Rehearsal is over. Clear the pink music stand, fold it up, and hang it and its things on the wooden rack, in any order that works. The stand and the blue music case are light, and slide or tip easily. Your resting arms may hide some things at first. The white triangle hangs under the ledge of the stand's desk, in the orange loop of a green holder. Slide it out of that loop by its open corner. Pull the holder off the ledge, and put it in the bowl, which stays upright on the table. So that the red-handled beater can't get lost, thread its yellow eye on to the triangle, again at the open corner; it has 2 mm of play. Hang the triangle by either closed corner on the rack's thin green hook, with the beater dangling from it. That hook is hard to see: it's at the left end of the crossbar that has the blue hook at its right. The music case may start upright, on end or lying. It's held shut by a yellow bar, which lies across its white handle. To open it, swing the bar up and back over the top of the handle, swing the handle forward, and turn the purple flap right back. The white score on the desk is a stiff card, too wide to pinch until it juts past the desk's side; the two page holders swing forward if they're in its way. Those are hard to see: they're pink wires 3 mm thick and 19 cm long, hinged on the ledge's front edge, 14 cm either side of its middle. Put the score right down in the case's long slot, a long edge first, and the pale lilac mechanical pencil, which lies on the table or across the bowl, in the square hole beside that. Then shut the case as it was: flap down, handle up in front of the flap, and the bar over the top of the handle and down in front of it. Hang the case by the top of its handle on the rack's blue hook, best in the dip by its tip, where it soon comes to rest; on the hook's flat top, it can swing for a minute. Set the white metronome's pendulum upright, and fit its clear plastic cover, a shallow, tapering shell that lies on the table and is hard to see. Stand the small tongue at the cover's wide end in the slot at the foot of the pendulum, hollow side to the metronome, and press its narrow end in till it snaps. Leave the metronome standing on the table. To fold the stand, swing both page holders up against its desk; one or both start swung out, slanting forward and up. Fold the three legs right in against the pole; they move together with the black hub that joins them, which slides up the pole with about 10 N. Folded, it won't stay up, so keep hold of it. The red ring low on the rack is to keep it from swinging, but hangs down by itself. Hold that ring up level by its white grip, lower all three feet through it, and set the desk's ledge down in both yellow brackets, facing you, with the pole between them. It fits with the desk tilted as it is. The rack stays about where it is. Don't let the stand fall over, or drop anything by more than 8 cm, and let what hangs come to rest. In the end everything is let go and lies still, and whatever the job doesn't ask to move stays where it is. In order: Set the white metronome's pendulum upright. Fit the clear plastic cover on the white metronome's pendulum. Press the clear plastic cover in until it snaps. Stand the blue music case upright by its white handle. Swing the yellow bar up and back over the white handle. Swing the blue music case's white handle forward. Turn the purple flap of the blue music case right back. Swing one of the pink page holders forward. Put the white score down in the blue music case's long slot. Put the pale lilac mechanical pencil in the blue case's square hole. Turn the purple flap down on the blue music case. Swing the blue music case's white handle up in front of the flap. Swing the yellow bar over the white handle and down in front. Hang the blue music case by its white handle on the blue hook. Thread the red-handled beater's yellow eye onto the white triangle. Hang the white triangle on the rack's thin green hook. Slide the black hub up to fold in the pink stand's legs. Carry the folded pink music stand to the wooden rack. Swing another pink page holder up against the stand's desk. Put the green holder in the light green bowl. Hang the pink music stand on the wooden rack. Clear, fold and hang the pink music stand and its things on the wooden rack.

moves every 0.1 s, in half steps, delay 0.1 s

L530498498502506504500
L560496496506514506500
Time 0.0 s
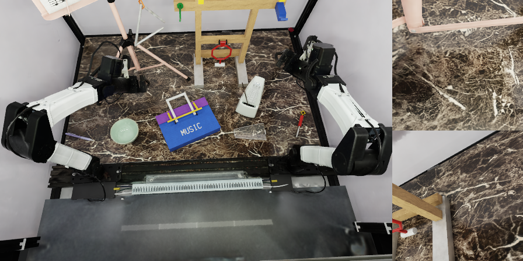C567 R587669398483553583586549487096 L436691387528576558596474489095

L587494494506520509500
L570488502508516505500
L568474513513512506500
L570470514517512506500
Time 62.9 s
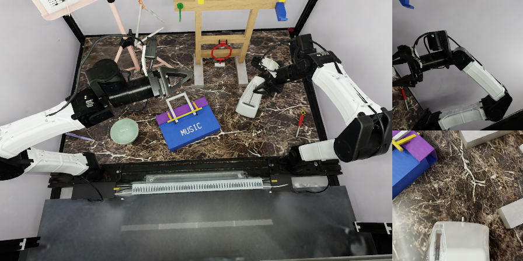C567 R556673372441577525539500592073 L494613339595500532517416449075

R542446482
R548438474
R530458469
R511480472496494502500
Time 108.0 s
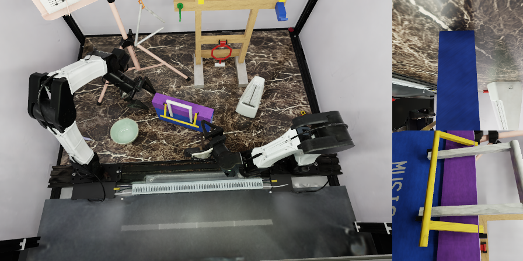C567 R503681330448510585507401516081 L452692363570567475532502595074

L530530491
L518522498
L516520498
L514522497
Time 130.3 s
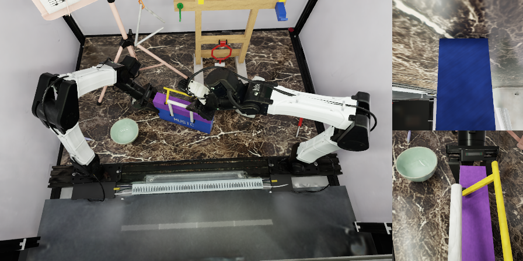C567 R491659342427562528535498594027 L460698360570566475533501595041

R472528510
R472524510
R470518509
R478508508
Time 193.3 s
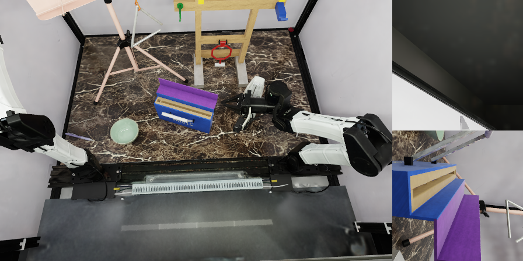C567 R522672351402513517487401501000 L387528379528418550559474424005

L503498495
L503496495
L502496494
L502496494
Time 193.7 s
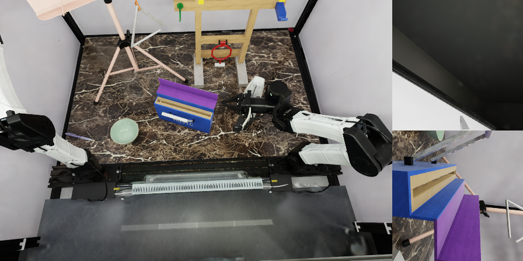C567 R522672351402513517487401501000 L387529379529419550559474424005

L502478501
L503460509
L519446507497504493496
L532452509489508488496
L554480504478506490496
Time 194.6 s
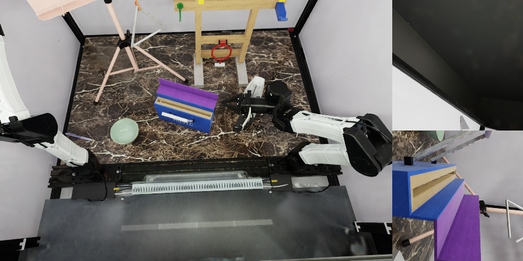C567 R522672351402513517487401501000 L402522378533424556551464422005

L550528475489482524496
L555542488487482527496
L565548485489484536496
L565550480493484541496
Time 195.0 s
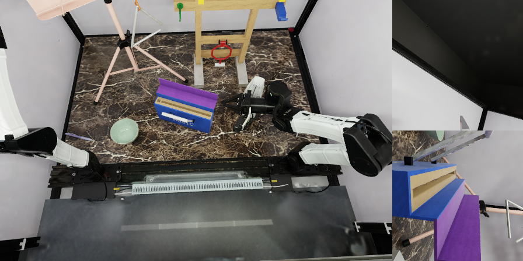C567 R522672351402513517487401501000 L411526374538432563557464426005

L556546479496486540496
L560550474501488543496
L562552471504490545496
L555550474504492541496
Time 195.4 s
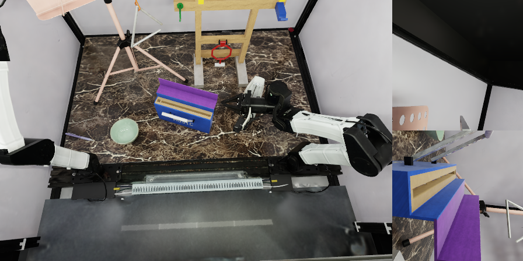C567 R522672351402513517487401501000 L421533371547443567565471429005

L557550470508496543496
L557552468511498545496
L547546471512498541496
L552550467515500543496
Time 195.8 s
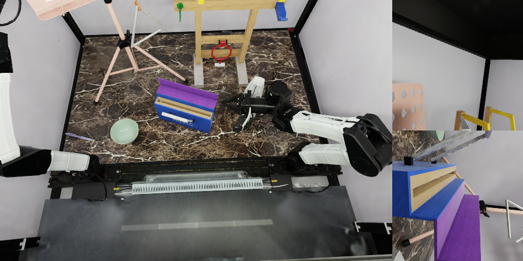C567 R522672351402513517487401501000 L430541367558453566568484429005

L555552462518504545496
L547546468517504540496
R518486495 L550548463522506540496
R536472492 L550550463523506541496
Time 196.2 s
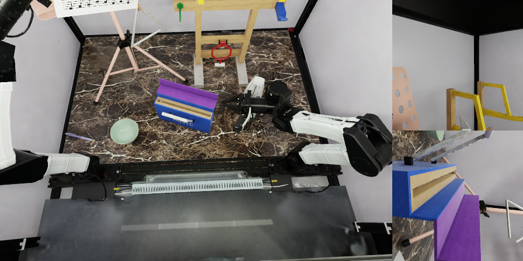C567 R522672351402513517487401501000 L439549363569463562567499425005

R539468492 L543544466522506536496
R527448491494494501514 L546546463525510535496
R505440492486488500507 L544548462528510537496
R498444496483488501506 L539542466527510532496
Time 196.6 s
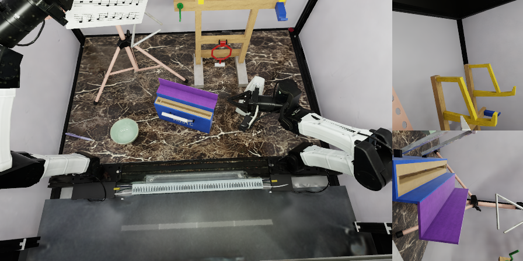C567 R527666350402511519489401500005 L447558359578473556561515422005

R488430497479488503500 L538538463528512530496
R482430495475488503500 L536536466529512528496
R475424498472490503500 L537538465529512528496
R472416499472490503510 L538538463532514528496
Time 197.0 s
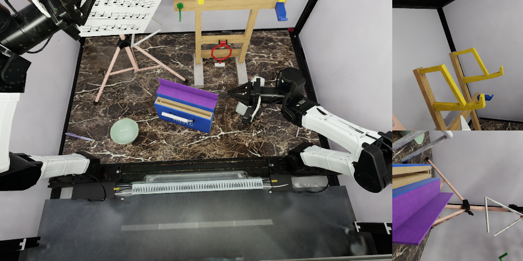C567 R525654352401509514491400504005 L453565355585481549553530420005

R470422495470492502510 L538540463533516526496
R469428492468492501507 L534540465534516524496
R469426492468494501506 L533538464537516524496
R470424495468496501506 L534536462538518522496
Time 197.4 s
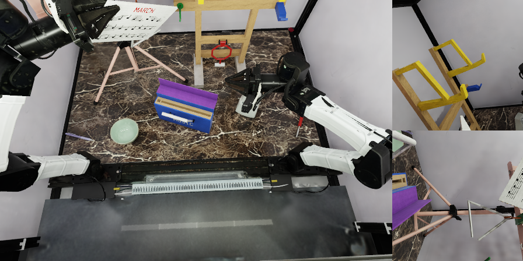C567 R521640352401507510494401513015 L460573351591489540541544420005

R472424496469498499505 L534532462539518521496
R473422497469500499507 L534530462540520519496
R475422498469502499507 L534530462541520517496
R477426499469504499500 L532530466540520516496
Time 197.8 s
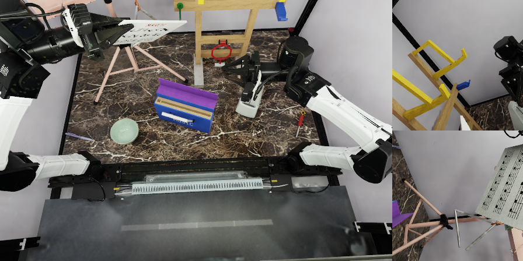C567 R517626351400505507496403522023 L466579346595495530528558423005

R474426500469504499500 L532532468541520514496
R474428500469506499500 L532530468542520513496
R476432501471506500500 L532530473540518512496
R482454502475506498500 L526520479533514507496
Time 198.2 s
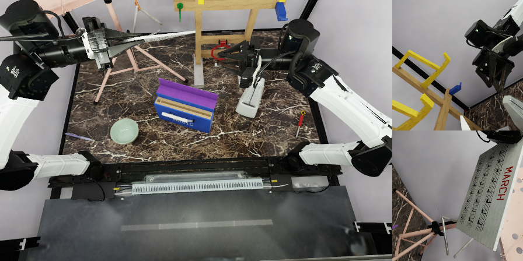C567 R513612351400504507499405531026 L471585342598499520515570430005

R481466504475506498500 L523516484530512505496
R478476508476506496500 L519514489526512505496
R474476507478504498500 L519514489524512504496
R477476506482504498500 L518512490522510502496
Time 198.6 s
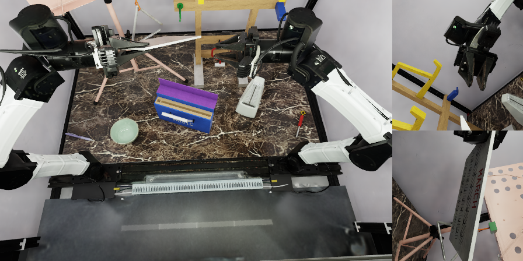C567 R510606352400504508499408539026 L473589339599502515508578437005

R482478505484504499500 L515512491518510502496
R486480503486504500500 L513508491516508501496
R487482501488504500500 L512506493516508501496
R487482501488504500500 L514506493514508500496
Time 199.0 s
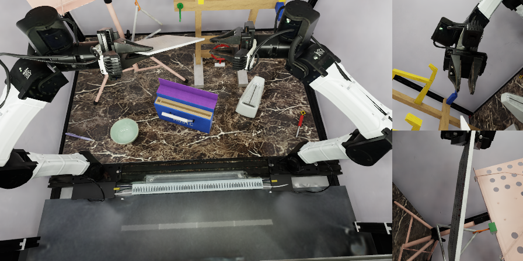C567 R507603352400504508500411545026 L475591338599503512504581442005

R486482500490502501500 L514508493514508500496
R487484501490502501500 L513508494512508500496
R490490501493502500500 L509502497510506499496
R494492501494502498500 L507498497509506497496
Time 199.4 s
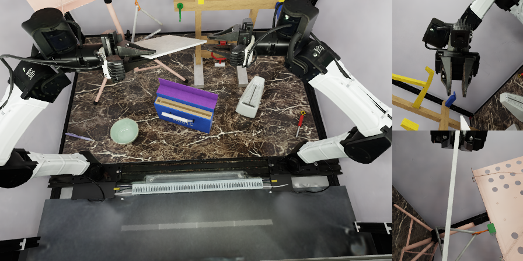C567 R506601353400504509500412548026 L476592337599504510502583444005

R497492498 L505496496509504497496
R497492498 L505494496509504497496
R497494498 L504492498509504497496
R497496498 L502492497508504495496
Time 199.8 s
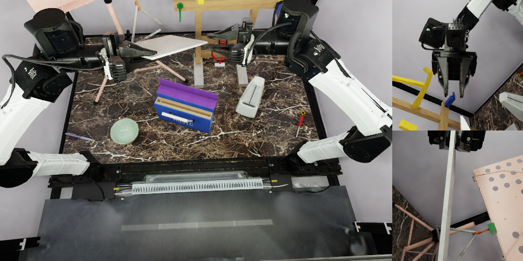C567 R506600353401505509500413549026 L477593337599505509501584445005

R497496498 L503492499505502496496
R498496499 L503494499
L502494501
hold
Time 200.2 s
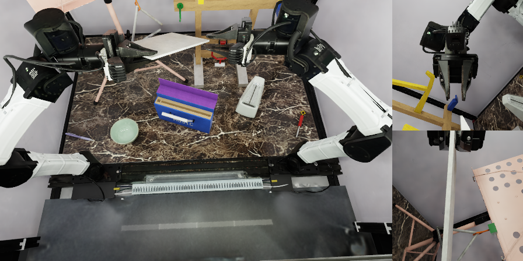C567 R505600353401505510500413550026 L477592337600503508501585447005

hold
hold
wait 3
R488504497499502502500
R477508495
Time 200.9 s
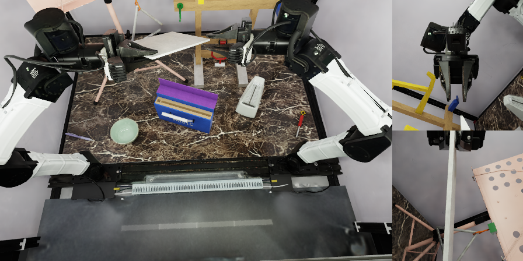C567 R505600353401505510500413550026 L477592337600503508502585447005

R467512493497504501500
R462514497497506501500
R462514507497508501500
R466508512499508502500
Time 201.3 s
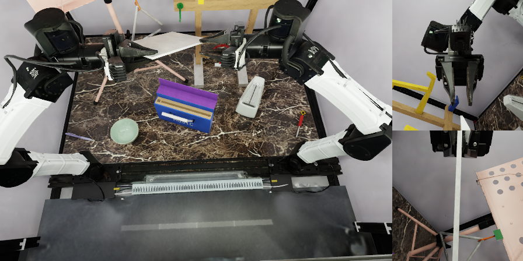C567 R500601350401506509499414551026 L477592337600503507501585447005

R479502515501506503500
R481494514502506504500
R485486509504504505500
R484482506506502506500
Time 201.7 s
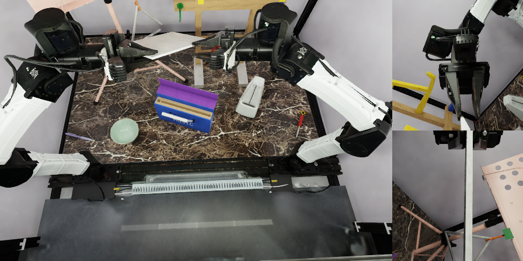C567 R496604351401509511499415553026 L477592337600503507501585447005

R483482504506502506500
R482484505505502508500
R482486505505502508500
R485484505505500508500
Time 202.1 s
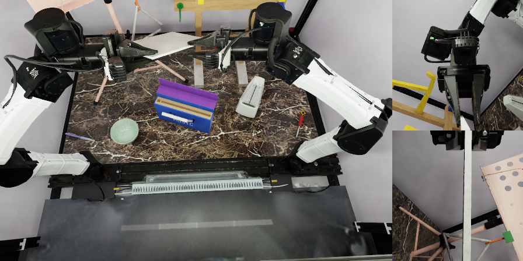C567 R493604352401509512499415553026 L477592337600503507501585447005

R492482505506500506500
R498480503506500506500
R502480501506500506500
R502484501506500506500
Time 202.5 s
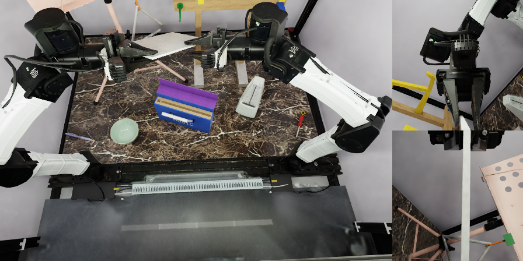C567 R492604352401508512499415553026 L477592337600503507501585447005

R502486501504500505474
R502486501504502505474
R502488501502500504485
R501494498502500501495
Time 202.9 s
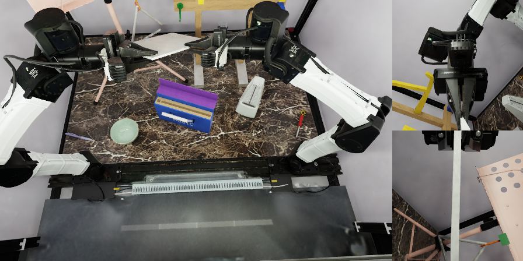C567 R492603353401507513501415552005 L477592336600503507501585447005

R501494498502500501495
R501494498502500501495
R501496498
R501496498
R501496498
R501496498
R501496498
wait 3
L500500500500500500526
L500500500500500500526
L500502500500500500522
hold
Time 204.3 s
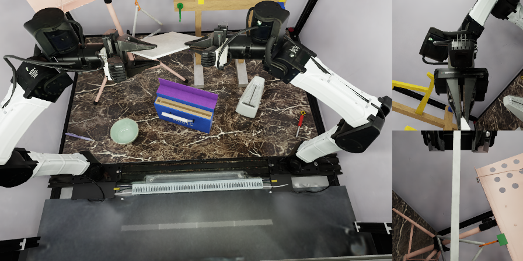C567 R492602353401506513501414552005 L477592336600503507501585448030

hold
hold
L500504500
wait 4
L473504497
L446502496
L422504492
L410504485
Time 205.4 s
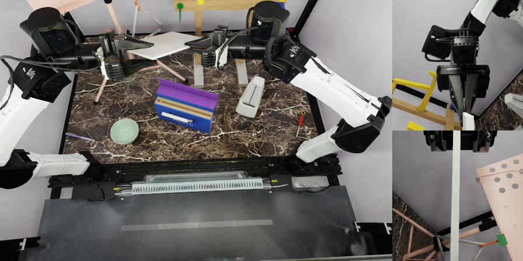C567 R492602353401506513501414551005 L474591338600502509503585448030

L418522461485510505500
L430544446470516507500
L458550451468516508500
L473558461456514510500
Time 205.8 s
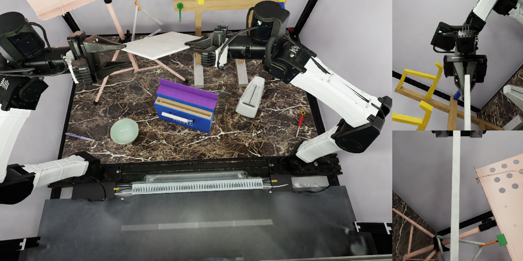C567 R492602353401506513501414551005 L460591334599501511505585447030

L481558474447510509500
L485572490437506509500
L485574497432502509500
R499512497485502497495 L486570500432500509500
